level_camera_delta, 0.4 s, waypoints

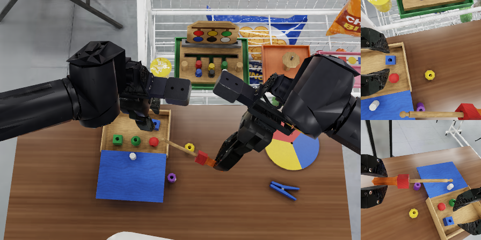R 85 926 196, -48 81 -33, 25 49 83, 16. L -64 977 317, 20 98 -5, -23 0 -97, 32. Camera 1070, 0 95 31, 100 0 0

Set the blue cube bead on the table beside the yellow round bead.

R500500500500500500484 L496553502500500500499
